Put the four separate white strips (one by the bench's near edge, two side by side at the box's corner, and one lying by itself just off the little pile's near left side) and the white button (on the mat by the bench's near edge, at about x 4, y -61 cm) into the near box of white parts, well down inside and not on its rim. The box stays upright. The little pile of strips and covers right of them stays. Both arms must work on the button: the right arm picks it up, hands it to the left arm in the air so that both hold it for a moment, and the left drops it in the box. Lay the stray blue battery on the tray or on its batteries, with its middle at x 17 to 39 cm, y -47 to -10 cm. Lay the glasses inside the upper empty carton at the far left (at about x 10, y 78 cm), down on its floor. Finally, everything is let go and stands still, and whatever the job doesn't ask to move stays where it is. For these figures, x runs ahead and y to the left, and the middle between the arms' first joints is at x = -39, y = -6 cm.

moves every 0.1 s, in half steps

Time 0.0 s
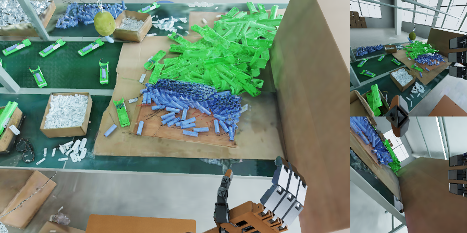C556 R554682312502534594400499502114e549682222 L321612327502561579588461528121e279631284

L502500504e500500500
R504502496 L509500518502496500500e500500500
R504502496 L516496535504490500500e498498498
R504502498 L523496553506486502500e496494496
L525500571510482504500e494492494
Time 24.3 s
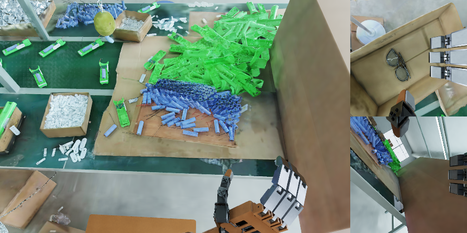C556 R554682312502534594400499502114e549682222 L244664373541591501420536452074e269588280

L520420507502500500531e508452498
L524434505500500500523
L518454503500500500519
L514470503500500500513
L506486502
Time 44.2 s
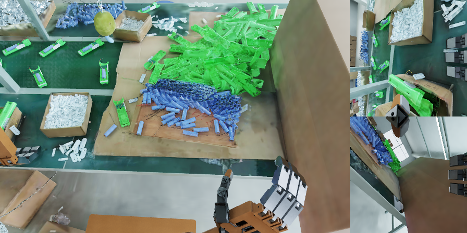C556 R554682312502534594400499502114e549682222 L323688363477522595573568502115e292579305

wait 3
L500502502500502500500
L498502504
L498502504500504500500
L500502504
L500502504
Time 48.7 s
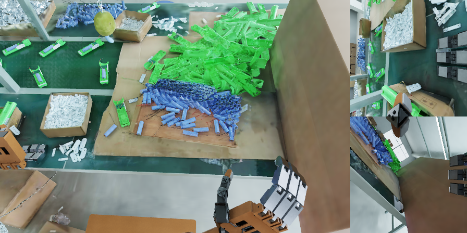C556 R554682312502534594400499502114e549682222 L329697364485521597573568496089e296584309

L500494500500500500492
L500470500500500500495
L500446500500500500493
L500464502
L500490500
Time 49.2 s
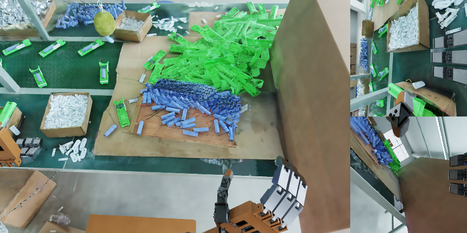C556 R554682312502534594400499502114e549682222 L328690364485521597573568496079e295580308

hold
hold
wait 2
L507488514498518502500
L513476527496536502500
L518472531494542504500
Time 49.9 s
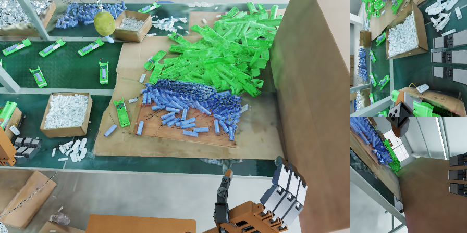C556 R554682312502534594400499502114e549682222 L330687366502524597570569482079e297579309

L522470531494544506500
L528470531494548506500
L532472530496552508500
L535474528496554508500
L539474528496556508500
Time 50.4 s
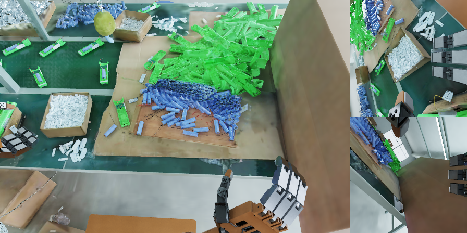C556 R554682312502534594400499502114e549682222 L339680375547530583548571448079e306574313

L545474522498560508500
L549474518500562510500
L551476514502562510500
L553476509502562510500
L554480501502564510500
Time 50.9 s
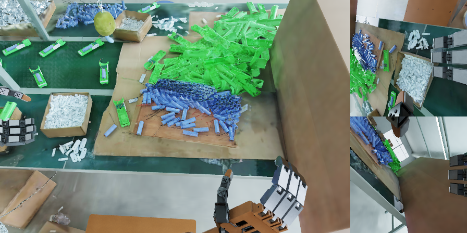C556 R554682312502534594400499502114e549682222 L353673378583535543504573432079e315569315

L558484497504564510500
L558488491507564512500e530468497
L557492485507564512500e530468497
L559496483509566514500
L561500483513566515500
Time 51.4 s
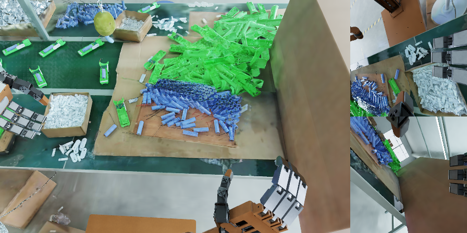C556 R554682312502534594400499502114e549682222 L368671374590543494461574445079e321562314

L559504485515566515500
L555506487517566515500
L548506492521562513500
L542508492521560513500
L532510494521554511500
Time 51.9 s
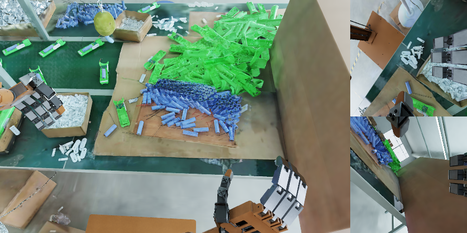C556 R554682312502534594400499502114e549682222 L383674371564561452430571497079e328558314

L526510497520550507500
L520510499516544505500
L514512503512538503500
L508540508510530502500
L508568508510526502500e503552526
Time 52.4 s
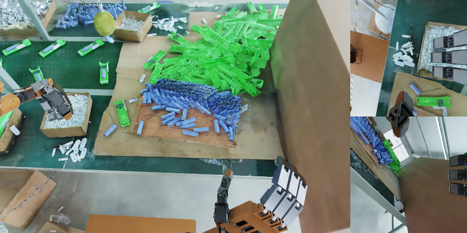C556 R554682312502534594400499502114e549682222 L387680372542570442433567532079e326561315

L504546504504514502537e509532516
L500512500500504502537
L500498502500500500509
hold
hold
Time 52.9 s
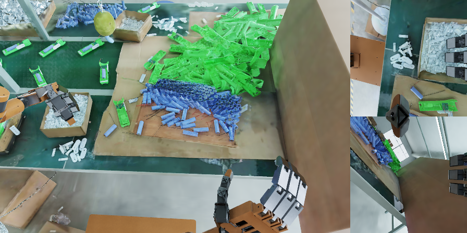C556 R554682312502534594400499502114e549682222 L388684372540570441434566535115e326564316

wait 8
L492456492496500494500
L483412487491500488500
L486414493489496489500
L490434492488492493500
L502456492486484495500
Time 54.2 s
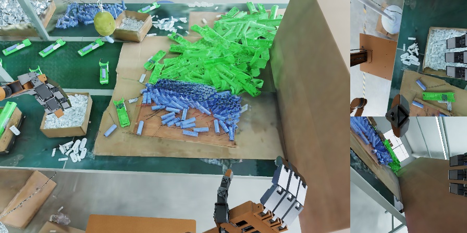C556 R554682312502534594400499502114e549682222 L385668369545562436437573528115e320552308

L508468498484474497500
L512474505480460499500
L515476513478450499500
L511482523476438495500
L506484532474428495500
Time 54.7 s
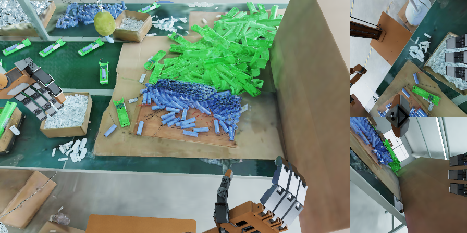C556 R554682312502534594400499502114e549682222 L387660374574549454438576481115e332548308

L492490534472422493500
L478492537473416489500
L460498534475416485500
L447500531477416483500
L439504519479420483500e479534515
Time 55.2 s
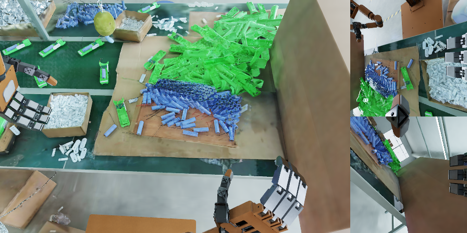C556 R554682312502534594400499502114e549682222 L377658383594533513485571431115e335558315

L436506511481428481500e466528508
L440512499485432477500
L444518493487432477500
L449522482487434475500
L453528474489436475500
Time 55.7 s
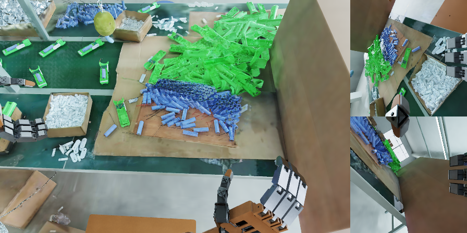C556 R554682312502534594400499502114e549682222 L362663382572519567547557433115e319565314

L458532468491438474500
L464536464491438474500e398538469
L466538460489438475500e394552463
L468542458489438477500
L469548447491436472500
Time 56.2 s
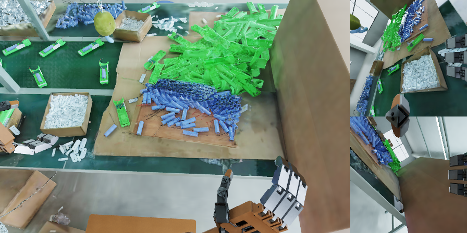C556 R554682312502534594400499502114e549682222 L351674371524516596589536471115e294575305

L473554441492434468500e388576425
L481556449495446472500e406588430
L492554456499460478500
L497560474499478488500
L500568492500492496500
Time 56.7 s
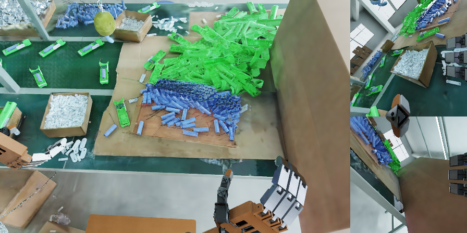C556 R554682312502534594400499502114e549682222 L348689360490519598598518506115e277590292

L498544498e496538500
L498512498e494522496
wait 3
L500502500
L500504498
L500506498
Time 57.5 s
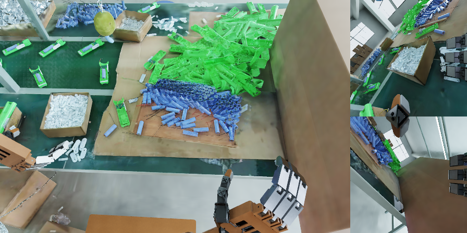C556 R554682312502534594400499502114e549682222 L348693360490519598598518507115e276595292

L500506498e494518494
L500504498e494522492
L500506498
L500504498
L500504498
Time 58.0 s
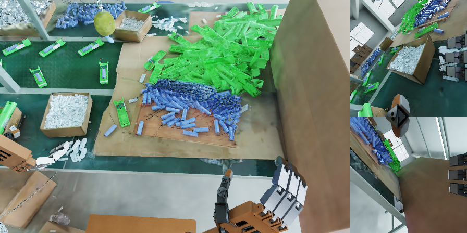C556 R554682312502534594400499502114e549682222 L348694360490519598598518507115e276598291

L500504500
L500506500
L500506500
L500504500e496516496
L500504500e496516494
